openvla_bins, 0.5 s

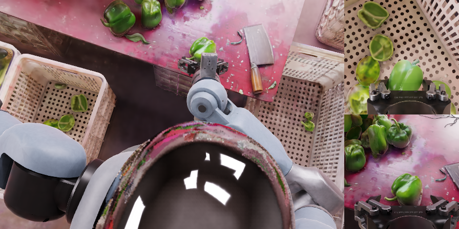R 94 -181 1031, 3 -49 87, 100 6 0, 104. L -473 126 1331, 13 8 99, 69 71 -15, 69. Camera 1431, 0 -20 -98

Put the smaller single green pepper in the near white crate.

128 129 128 128 129 128 255 124 133 153 128 127 127 153
